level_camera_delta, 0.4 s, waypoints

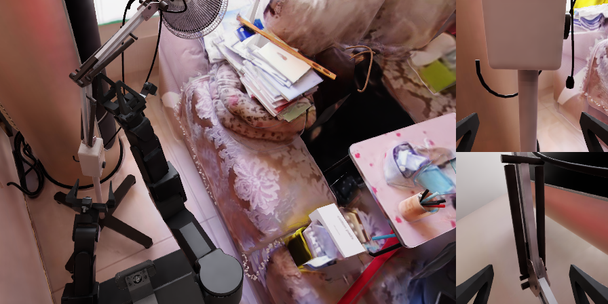R -154 651 517, -39 -89 22, -69 45 56, 75. L -231 1067 412, -3 -9 100, 100 6 4, 99. Camera 1596, 18 86 47, 98 -21 0

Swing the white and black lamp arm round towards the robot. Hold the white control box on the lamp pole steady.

R500494505500502499501 L500500504500500501500
